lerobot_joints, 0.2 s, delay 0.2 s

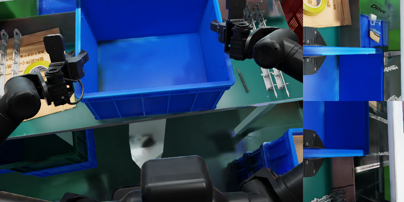R joints 35 -130 -43 -105 -147 20 -43, 615 -244 275, 73 0 -69, 0 -100 0, 18. L joints 56 107 79 -119 143 36 63, 538 259 276, 73 0 -68, 0 -100 0, 18. Camera 37 37 1091, 35 -2 -94, -9 -100 -2
{"right_j1.pos": 35.2, "right_j2.pos": -130.3, "right_j3.pos": -43.5, "right_j4.pos": -105.2, "right_j5.pos": -146.8, "right_j6.pos": 20.1, "right_j7.pos": -42.9, "right_grip.pos": 17, "left_j1.pos": 55.6, "left_j2.pos": 107.4, "left_j3.pos": 78.6, "left_j4.pos": -118.8, "left_j5.pos": 142.6, "left_j6.pos": 35.7, "left_j7.pos": 62.7, "left_grip.pos": 17}

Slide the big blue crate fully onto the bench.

{"right_j1.pos": 38.6, "right_j2.pos": -134.9, "right_j3.pos": -44.1, "right_j4.pos": -96.1, "right_j5.pos": -145.1, "right_j6.pos": 21.9, "right_j7.pos": -36.6, "right_grip.pos": 0, "left_j1.pos": 56.2, "left_j2.pos": 110.9, "left_j3.pos": 78.4, "left_j4.pos": -115.9, "left_j5.pos": 142.5, "left_j6.pos": 33.3, "left_j7.pos": 63.5, "left_grip.pos": 0}
